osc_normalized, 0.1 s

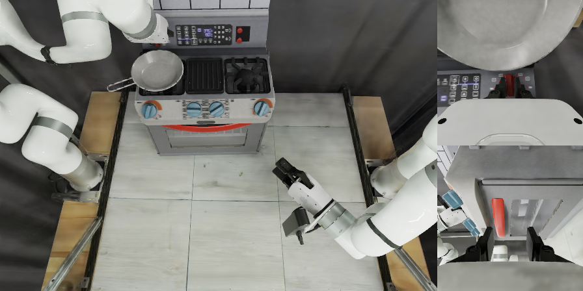R -34 -113 229, 74 67 -4, -3 -2 -100, 44. L 264 246 411, 56 3 -83, -2 100 2, 14. Camera -327 63 984, 43 0 -90, 2 -100 1

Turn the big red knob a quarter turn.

[0.015, -0.001, -0.002, -0.002, -0.001, -0.011, 0.01, -0.002, -0.004, 0.000, 0.145, 0.008, -0.076, 0.82]
